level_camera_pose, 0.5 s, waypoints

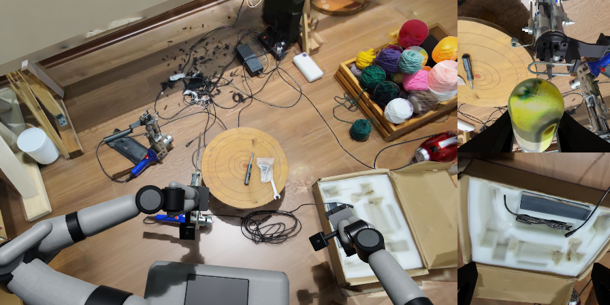R 365 998 211, 23 97 8, -38 1 93, 89. L -92 933 299, 2 94 34, -100 0 5, 32. Camera 1324, 1 90 43, 100 -1 0
R591750303523597508462501593089 L477733325502594534400500505032

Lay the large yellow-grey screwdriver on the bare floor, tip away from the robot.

L427742309502594535400499507000
